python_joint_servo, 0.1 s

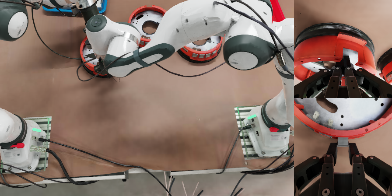R joints 61 42 9 -88 -9 128 54, 252 134 64, 0 -1 -100, 35 -94 1, 24. L joints -34 33 7 -107 -33 117 -37, 435 181 48, -44 -23 -87, 49 -87 -2, 0. Camera -249 8 1085, 34 -2 -94, -7 -100 0
right.servo_j([1.071, 0.733, 0.160, -1.529, -0.156, 2.230, 0.942])
right.gripper.move(0.024)
left.servo_j([-0.596, 0.569, 0.125, -1.869, -0.581, 2.038, -0.643])
left.gripper.move(0.000)

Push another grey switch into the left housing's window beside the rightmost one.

right.servo_j([1.065, 0.746, 0.163, -1.507, -0.152, 2.222, 0.928])
right.gripper.move(0.000)
left.servo_j([-0.593, 0.600, 0.114, -1.905, -0.610, 2.109, -0.601])
